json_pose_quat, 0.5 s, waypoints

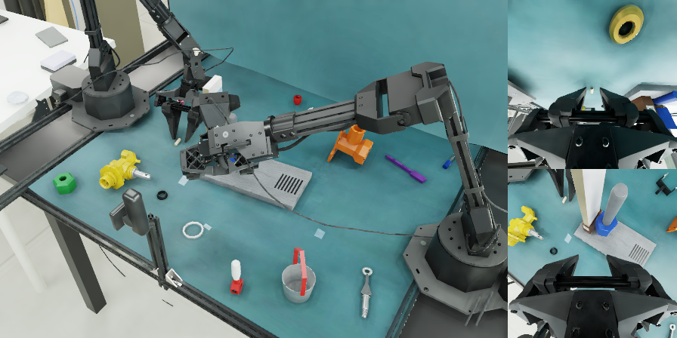R -97 32 98, 46 38 -81, 65 -76 1, 64. L 13 240 18, -48 -12 -87, 22 -98 2, 29. Camera -682 -439 796, 61 40 -69, 55 -84 0
{"right": {"position": [-0.097, 0.032, 0.098], "rotation": [0.104, -0.892, -0.328, -0.294], "gripper": 0.064}, "left": {"position": [0.013, 0.240, 0.018], "rotation": [0.035, 0.961, 0.103, -0.255], "gripper": 0.029}}

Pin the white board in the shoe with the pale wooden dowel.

{"right": {"position": [-0.097, 0.033, 0.098], "gripper": 0.065}, "left": {"position": [0.009, 0.241, 0.012], "rotation": [0.025, 0.961, 0.099, -0.256]}}
